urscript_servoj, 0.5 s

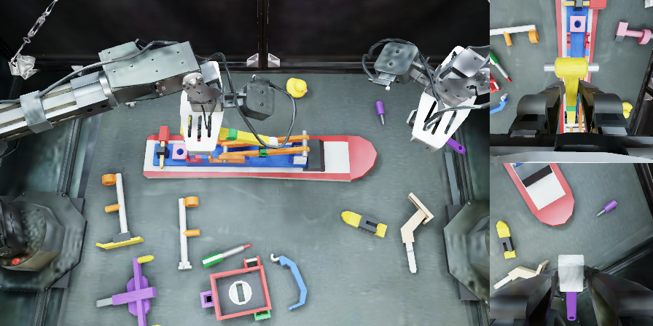R joints -38 -22 20 -5 83 -8, 177 -262 241, 17 4 -98, 87 -48 14, 23. L joints 24 10 -6 2 84 22, 176 99 195, 5 -1 -100, 100 2 5, 15. Camera -127 -7 849, 35 5 -94, 3 -100 -4
servoj([-0.6588, -0.3801, 0.3455, -0.0915, 1.4540, -0.1425]) # right
rq_move(158) # right
servoj([0.4142, 0.1777, -0.1107, 0.0387, 1.4734, 0.3812]) # left
rq_move(191) # left

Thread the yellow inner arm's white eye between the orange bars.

servoj([-0.5166, -0.3323, 0.3720, -0.1355, 1.4123, -0.3712]) # right
rq_move(255) # right
servoj([0.4556, 0.3020, -0.2946, 0.0496, 1.6717, 0.4426]) # left
rq_move(255) # left
